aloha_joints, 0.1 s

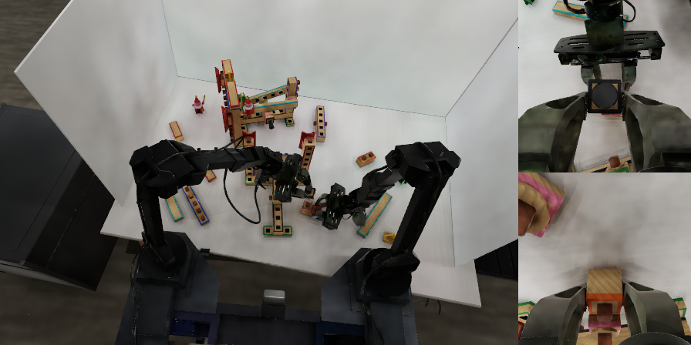R joints 10 19 61 99 28 19, 227 -138 16, 11 49 -86, -97 25 2, 31. L joints -44 12 31 -67 36 -65, 234 -94 152, -6 -68 -73, -96 23 -14, 31. Camera -197 31 996, 50 3 -87, 7 -100 1
[-0.763, 0.210, 0.539, -1.169, 0.628, -1.136, 0.46, 0.183, 0.325, 1.068, 1.735, 0.483, 0.324, 0.46]

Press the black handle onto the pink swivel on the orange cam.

[-0.783, 0.234, 0.555, -1.212, 0.586, -1.082, 0.00, 0.184, 0.317, 1.082, 1.729, 0.478, 0.333, 0.00]
